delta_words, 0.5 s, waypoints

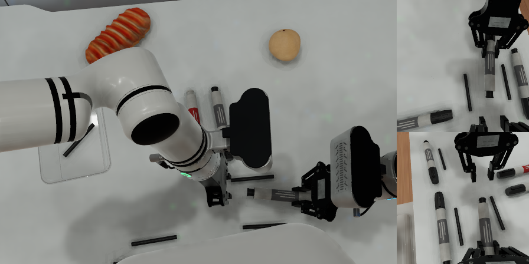R 166 725 172, -50 87 5, 9 0 100, 18. L 42 703 185, 28 96 0, 0 0 -100, 27. Camera 774, 0 93 37, 100 0 0

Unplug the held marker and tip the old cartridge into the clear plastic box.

R right 0 tipaway 0 close 18 L right 16 down 11 near 1 cw 6 tipleft 1 close 1
